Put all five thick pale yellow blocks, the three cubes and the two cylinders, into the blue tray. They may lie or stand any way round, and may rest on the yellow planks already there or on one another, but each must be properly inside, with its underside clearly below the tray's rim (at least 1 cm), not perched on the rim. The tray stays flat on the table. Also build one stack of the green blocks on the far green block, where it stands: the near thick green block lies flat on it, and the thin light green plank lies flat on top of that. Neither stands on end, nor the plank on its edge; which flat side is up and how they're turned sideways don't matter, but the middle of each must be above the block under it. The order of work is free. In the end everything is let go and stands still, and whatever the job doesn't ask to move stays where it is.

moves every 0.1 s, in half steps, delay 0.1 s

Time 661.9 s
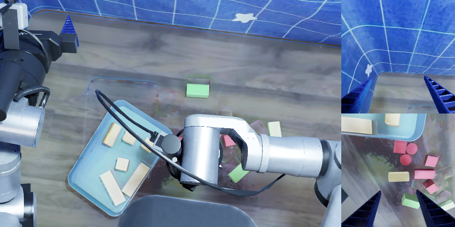C579 R518762270500600500547500588071e577687259 L436703343505547588600500495103e416716244

hold
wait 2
R500530500
R500560502
R503554495
R501552496
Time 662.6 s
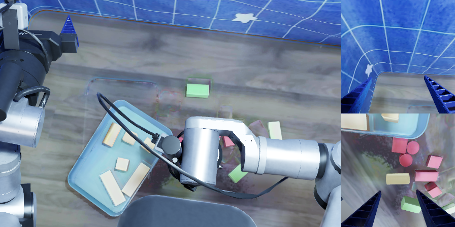C579 R519770270500600500546500589071e576689258 L436703343505547588600500495103e416716244

R500564500e491516494
R503552495e495510495
R504532497
R500526500
R502520498500500500475
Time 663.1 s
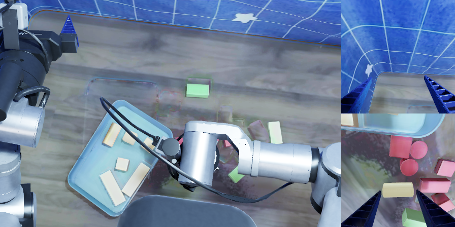C579 R518780271500600500546500589071e575692257 L436703343505547588600500495103e416716244

R502512498500500500475
R500506498500500500486
R500504498500500500488
R500482498500500500488
R500458498500500500488
R498434500
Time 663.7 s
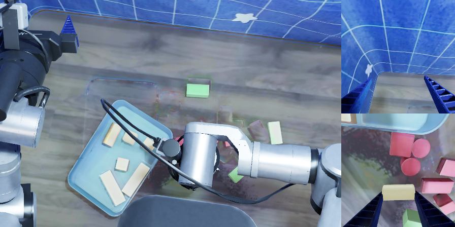C579 R519779270501600500546500589059e575692257 L436703343505547588600500495103e416716244

R498424502
R496454503
R497486505
hold
hold
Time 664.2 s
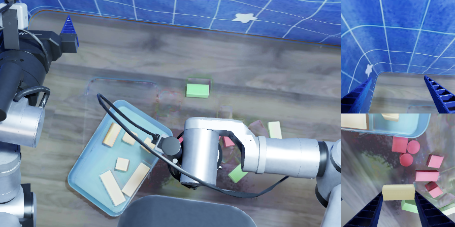C579 R518769270500600500546500589059e576688259 L436703343505547588600500495103e416716244

R471490499501500506490
R443478500504500511490
R449480501506500509490
R448486503509500515490
R435488502512498522490
R435488498510498523490e494504501
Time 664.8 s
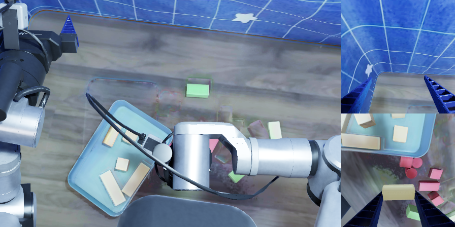C579 R505765271488599507546499589060e573689260 L436703343505547588600500495103e416716244

R435492498508498521490e492506499
R431496500512498522490
R436500497510500521490
R438502493508498521490
R431500498510498523490
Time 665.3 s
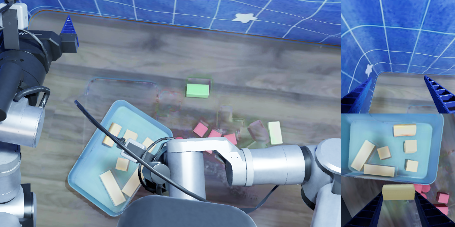C579 R489763272471594515546500589060e571692259 L436703343505547588600500495103e416716244

R438502495510498521490
R436502495510498521490
R430502496510500523490
R438502495508500521490
R440502497508498521490
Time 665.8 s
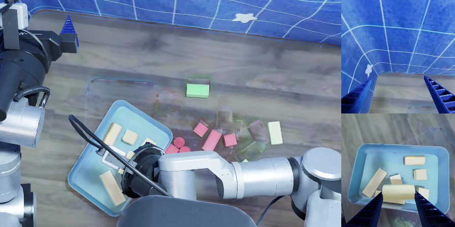C579 R470763272451584525545500590060e567700254 L436703343505547588600500495103e416716244

R433502498510500523490
R438504497507500519490
R440514495507498517490
R437522501507500517490
R440526495504500513490
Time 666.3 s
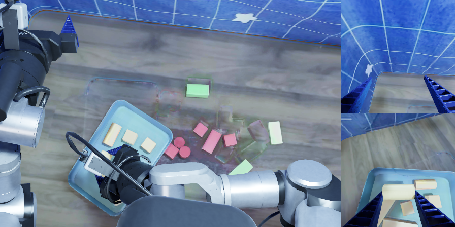C579 R455764273437572531544500590060e562706249 L436703343505547588600500495103e416716244

R465546498503500506490
R484566499
R494566499
R496550499
R500542498
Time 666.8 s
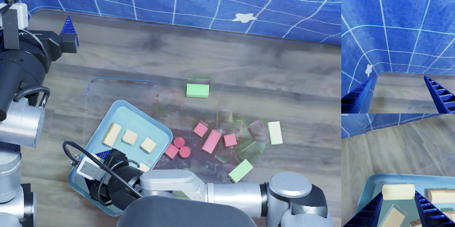C579 R448775272434568532544500590060e556711244 L436703343505547588600500495103e416716244

R502528500500500500514
R502512498500500500514
R500502498500500500510
hold
R500472498
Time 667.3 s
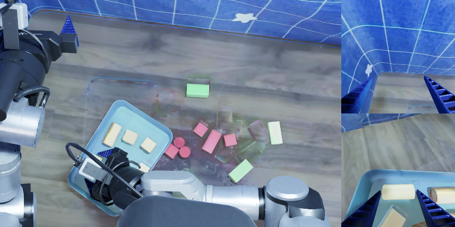C579 R448780272434568532544500590072e556712243 L436703343505547588600500495103e416716244

R500442498
R494412503500500502508
R496404503500500502508
R496438503500500502505e505478528
R498478500e502488514
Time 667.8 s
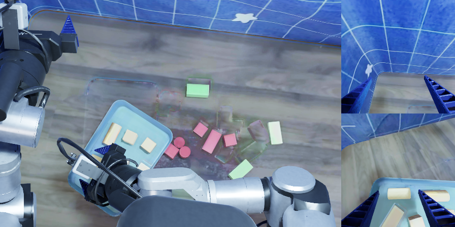C579 R447763272434568532544501590080e557708247 L436703343505547588600500495103e416716244

hold
hold
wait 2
R516504507498502498500e510500498
R557514524493512493500e535502490
R615522542485524486500e563502478
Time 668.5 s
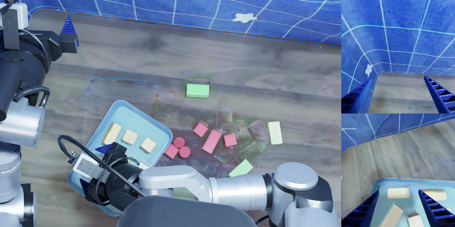C579 R451764273436570532546501589080e560707248 L436703343505547588600500495103e416716244

R667526545478532480500e589498466
R706522536475534474500e605490453
R730514513473532472500e615480441
R738502488472528470500e614468433
R729488465474522468500e605458430
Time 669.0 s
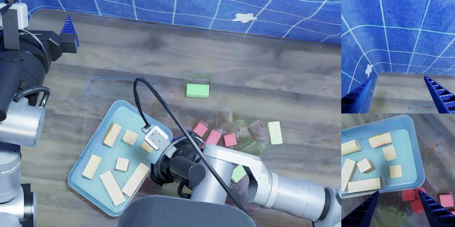C579 R507770279466590526570506571080e586703236 L436703343505547588600500495103e416716244

R704476449478514469500e592450435
R669468445483508475500e573448442
R625470451486504480500e553456454
R574478470492502487500e528474475
R526490489e510490490
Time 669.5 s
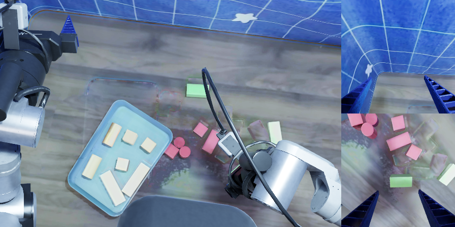C579 R547764266488598513576500565080e603693223 L436703343505547588600500495103e416716244

R504498499
hold
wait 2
R495530505
R491558508
R494552501
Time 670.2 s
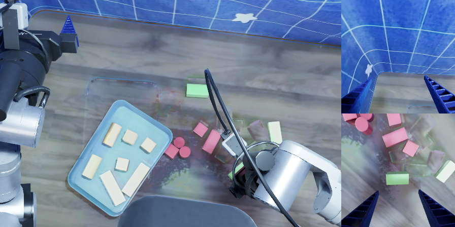C579 R546769267489598514576500565080e603694222 L436703343505547588600500495103e416716244

R496552503
R493564507
R496548501
R498530500
R497526505
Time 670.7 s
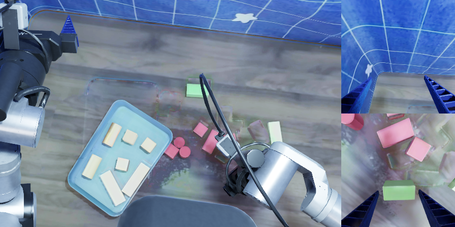C579 R545781269489598513576500565080e599699221 L436703343505547588600500495103e416716244

R498520500500500500466
R500510500500500500466
R500504500500500500480
R500504500500500500487
R500480500500500500487
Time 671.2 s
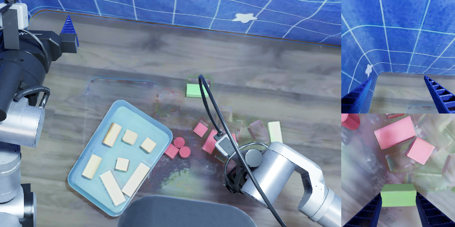C579 R545783269489598513576500565060e599700221 L436703343505547588600500495103e416716244

R500456500500500500487
R499432504
R499424506
R497452507
R497484507
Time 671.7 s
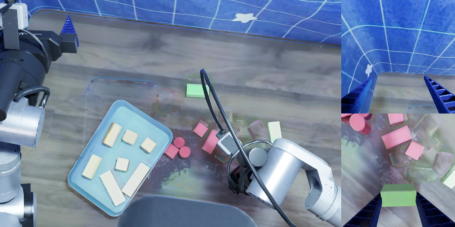C579 R545770269489598513576500565060e601696223 L436703343505547588600500495103e416716244

hold
hold
R499500508500502500490e497502507
R497502529500508500490e489506518
R496504556502518500490e478510534
R490502581504528499490e466512549
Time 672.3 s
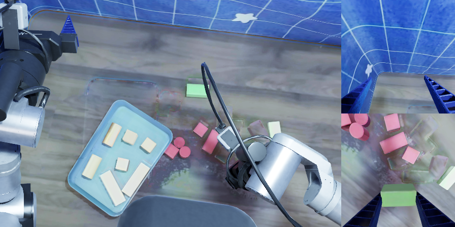C579 R544770274489598514580500560060e598697228 L436703343505547588600500495103e416716244

R485500598504532499490e456512561
R479494609504536499490e446510571
R472490613504540499490e436504575
R461484611502540502490e429496578
R455480602500540502490e424488577
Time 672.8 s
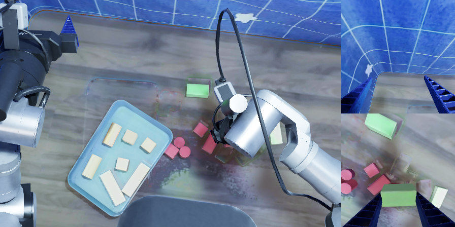C579 R537769300495598519595499531060e584698244 L436703343505547588600500495103e416716244

R451474590498538502490e422480573
R447472577498534500490e420476565
R448472562498532500490e423472557
R452474547498528500490e431472545
R462478535496522499490e441474535
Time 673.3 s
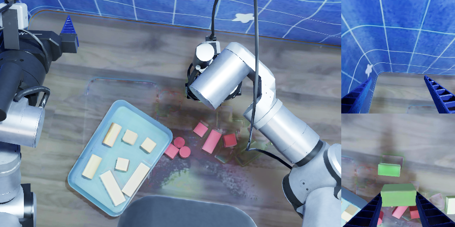C579 R524763317499598519600501503060e567694259 L436703343505547588600500495103e416716244

R470484524498516498490e454480525
R482490513498510500490e474488513
R495496505e491496504
hold
hold
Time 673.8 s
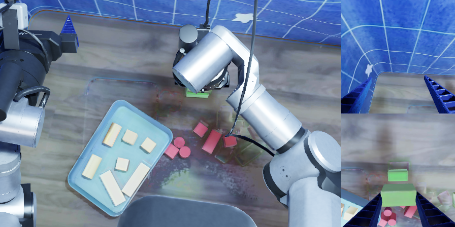C579 R519760321501599517600500493060e558690263 L436703343505547588600500495103e416716244

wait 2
R499524506
R500550512
R504562509
R503564508
R503546504
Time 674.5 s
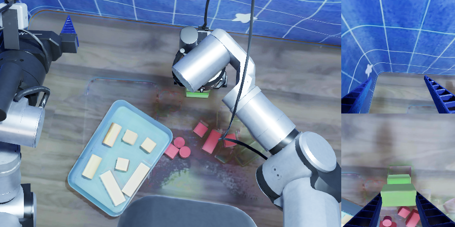C579 R518771324500599517600501493060e555691263 L436703343505547588600500495103e416716244

R504530499
R502516500502500498514e503492506
R502508498500500498513e505490507
R505500503502498498509
hold
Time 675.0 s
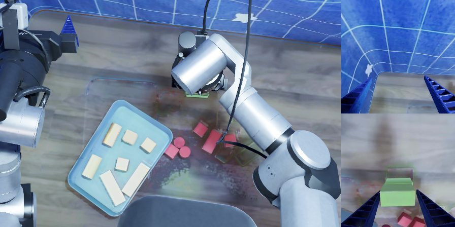C579 R519775324501599517600500493072e554691264 L436703343505547588600500495103e416716244

R500476500
R502450500
R499426504500500502479
R497418505500500502479
R497448505502500502488
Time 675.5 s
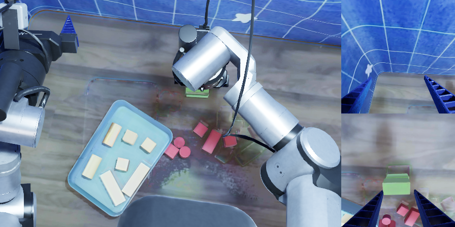C579 R520762323501599516600500493052e557688265 L436703343505547588600500495103e416716244

R494482503
hold
hold
hold
R523506490496498501500e517506493
R579518463489496504500e564522472
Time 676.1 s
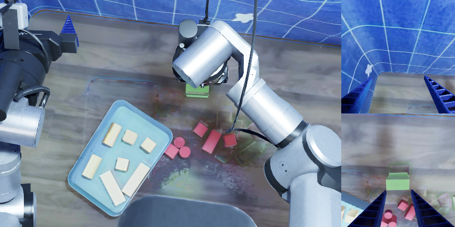C579 R520760323501599517600500494051e561687264 L436703343505547588600500495103e416716244

R650528430483492505500e618534442
R697528397480488504500e648534408
R698516379484484499500e643522391
R668500384487484496500e615506396
R605494418491488496500e570496428
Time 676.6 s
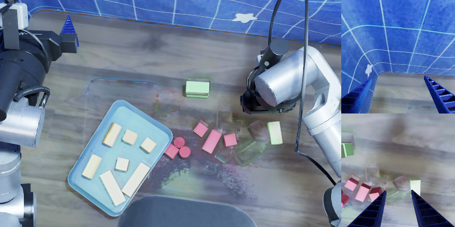C579 R565765298499600501600501506051e588693247 L436703343505547588600500495103e416716244

R539496469498494498500e527496471
R503498495
hold
hold
hold
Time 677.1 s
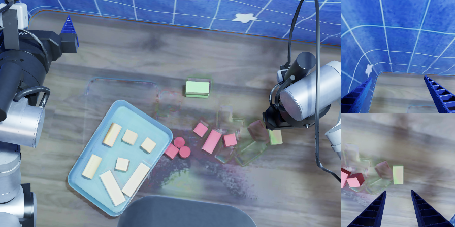C579 R570765294500600500600500508051e595693240 L436703343505547588600500495103e416716244

R500530500
R500560500
R501556492
R501554496
R500564500e489508504
R501550494e492504503
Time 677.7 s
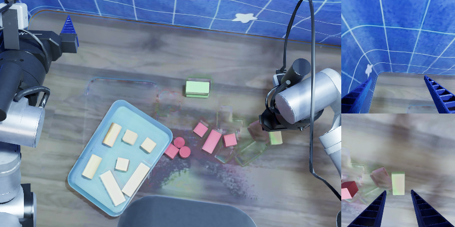C579 R570777295500600501600500509051e592696239 L436703343505547588600500495103e416716244

R503530495
R500524502
R500520498500500500466
R502512498498500500466
R500506498498500500479
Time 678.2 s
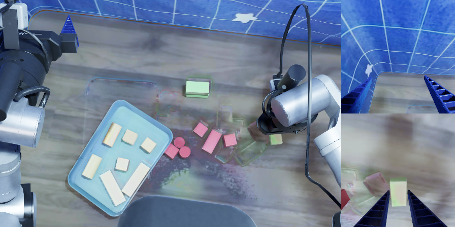C579 R570784294500600500600500508034e591697239 L436703343505547588600500495103e416716244

R500504498500500498487
R500480498500500498487
R499458496500500500487
R500434502
R499424504
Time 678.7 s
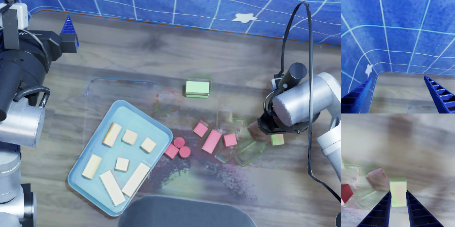C579 R570777293500600499600500508030e593696239 L436703343505547588600500495103e416716244

R497452507
R499486504
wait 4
R494500503500498500490e497500505
R481500509498490502490e490498514
R463498521499476504490e481498528
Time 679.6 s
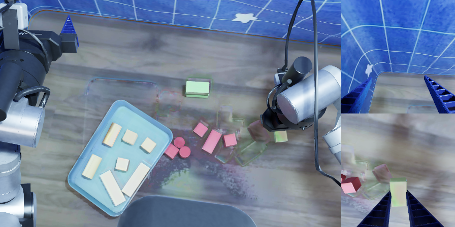C579 R569771294499600500599501510030e594693241 L436703343505547588600500495103e416716244

R449496532499466506490e470496538
R436494538499458508490e461492546
R426490542501452508490e455486553
R419486545501446506490e448482558
R413480546501442504490e438476562
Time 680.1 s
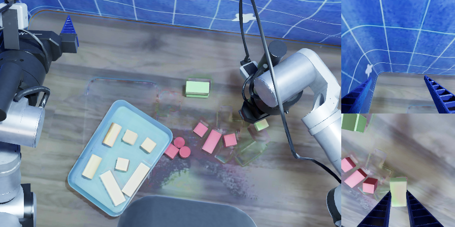C579 R551769304493600498586507551030e583690252 L436703343505547588600500495103e416716244

R413476548503438504490e434470561
R419472547504438501490e433466555
R423468544504438497490e430462551
R428466541506440497490e431458545
R438466540507446495490e435458536
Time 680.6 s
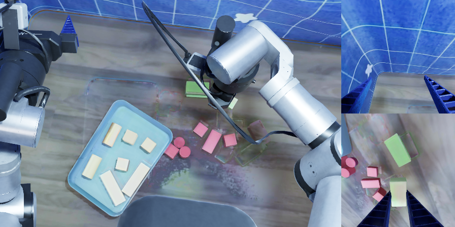C579 R531762314493600496549507587030e568683265 L436703343505547588600500495103e416716244

R448468536507450493490e438462529
R453468531505456493490e443464522
R466472526505466493490e454470516
R477478520505474495490e465478510
R486488513502484498490e479486506
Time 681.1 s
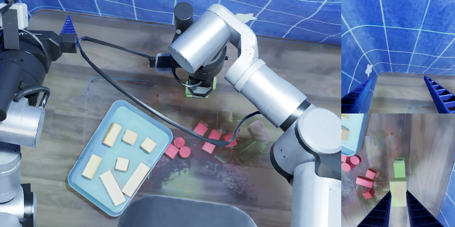C579 R519754321499600499511501599030e555674271 L436703343505547588600500495103e416716244

R495496505e488494502
hold
hold
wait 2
R500526500
R498552500
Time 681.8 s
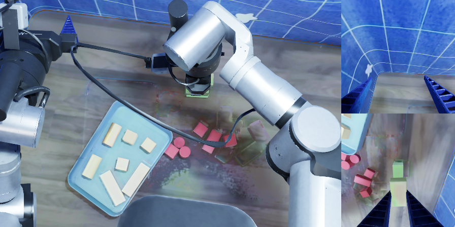C579 R518754323499600500506500600030e553674271 L436703343505547588600500495103e416716244

R499566496
R502564498
R502546500
R504528499
R502514502502502498514
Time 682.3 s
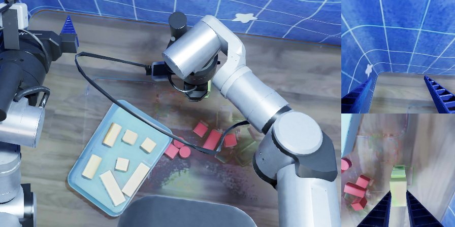C579 R518767322499600500506500600030e548679270 L436703343505547588600500495103e416716244

R502508500500500498513
R500502500500500500509
hold
R498472500
R498446500
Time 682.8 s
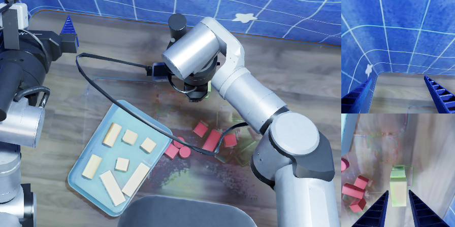C579 R518768322500600500507500600042e548679270 L436703343505547588600500495103e416716244

R496420503
R496412503
R496408503e523446514
R496410503e519442513
R501446504
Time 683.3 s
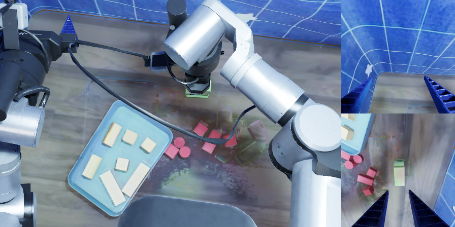C579 R518748322500600499507501600042e554670272 L436703343505547588600500495103e416716244

R498484502
hold
hold
hold
hold
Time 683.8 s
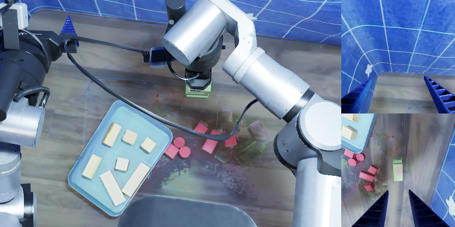C579 R518744322500600500507500600042e555666273 L436703343505547588600500495103e416716244

hold
hold
hold
hold
hold
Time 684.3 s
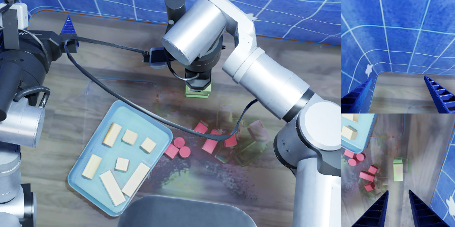C579 R518744322500600500507500600042e555666273 L436703343505547588600500495103e416716244

hold
hold
hold
